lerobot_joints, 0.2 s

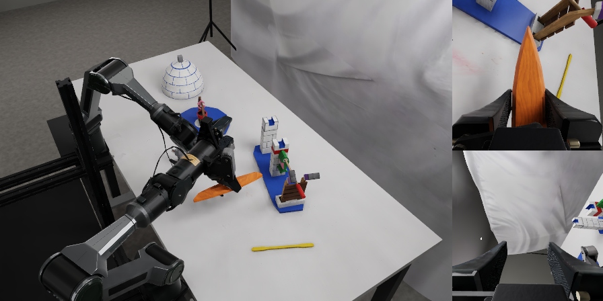R joints 8 40 -28 -7 -8 94, 250 -180 369, 90 44 3, 5 -4 -100, 55. L joints -59 120 -82 24 23 -87, 292 -138 109, 45 -43 -78, 1 -87 49, 42. Camera -127 -825 1009, 36 63 -69, 86 -50 0
{"right_j1.pos": 8.2, "right_j2.pos": 39.5, "right_j3.pos": -27.9, "right_j4.pos": -7.3, "right_j5.pos": -7.5, "right_j6.pos": 94.3, "right_grip.pos": 55, "left_j1.pos": -58.8, "left_j2.pos": 119.8, "left_j3.pos": -82.0, "left_j4.pos": 24.1, "left_j5.pos": 22.7, "left_j6.pos": -87.4, "left_grip.pos": 42}

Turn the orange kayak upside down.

{"right_j1.pos": 8.0, "right_j2.pos": 39.7, "right_j3.pos": -28.2, "right_j4.pos": -8.9, "right_j5.pos": -6.6, "right_j6.pos": 96.0, "right_grip.pos": 57, "left_j1.pos": -63.6, "left_j2.pos": 131.8, "left_j3.pos": -96.4, "left_j4.pos": 30.7, "left_j5.pos": 43.2, "left_j6.pos": -86.4, "left_grip.pos": 31}
